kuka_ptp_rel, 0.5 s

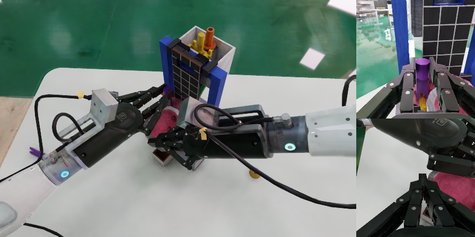R joints 93 -50 -72 75 -55 -48 16, 425 67 204, 16 86 -49, 98 -18 -1, 0. L joints -54 54 40 -59 12 43 42, 546 45 227, 69 -72 -4, -72 -69 0, 21. Camera 238 -3 651, 49 4 -87, 2 -100 -3

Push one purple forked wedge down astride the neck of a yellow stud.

L: PTP_REL {A1 -0.25, A2 1.42, A3 -0.15, A4 3.70, A5 0.11, A6 2.51, A7 1.14}
L: GRIP(6.8)
